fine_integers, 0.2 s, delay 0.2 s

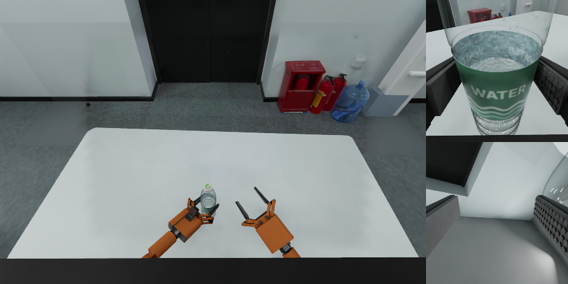R 388 -113 235, 81 55 19, -40 76 -50, 73. L 424 10 109, 74 -61 -30, -63 -77 1, 62. Base. Camera 56 0 889, 66 0 -75, 0 -100 0
38811,-11346,23463,-7424,11603,512,7260,42425,1018,10863,21196,-7536,15558,6192,0,0,0

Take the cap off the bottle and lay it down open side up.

37278,-8448,22308,-5817,12227,2456,7260,40997,-2334,9178,20954,-7887,15379,2130,0,-3,0
